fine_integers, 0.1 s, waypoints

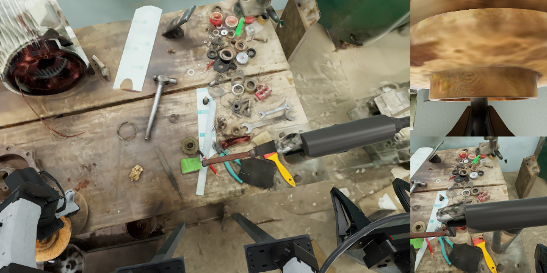R 189 -246 416, 83 0 -55, -2 -100 -3, 98. L 186 494 67, -46 58 -67, -78 -62 0, 13. Camera 235 -4 757, 22 -4 -97, -16 -99 0
18873,-24579,41600,-27503,560,-14779,9815,18576,49370,6743,-23287,11197,10384,1273

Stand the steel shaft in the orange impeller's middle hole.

18875,-24574,41600,-27500,556,-14780,9820,18344,49185,6772,-23407,11138,10507,0
